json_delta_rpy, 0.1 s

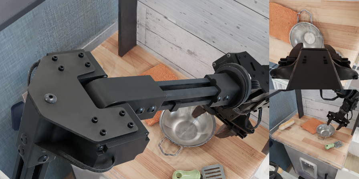R 349 -46 76, -1 32 -95, 11 -94 -32, 43. Camera 30 -173 624, 42 39 -82, 68 -74 0

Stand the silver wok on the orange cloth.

{"arm": {"position": {"x": 0.3, "y": -1.5, "z": -1.6}, "rotation": {"roll": 0.1, "pitch": 0.0, "yaw": 0.1}, "grip": 0.75}}
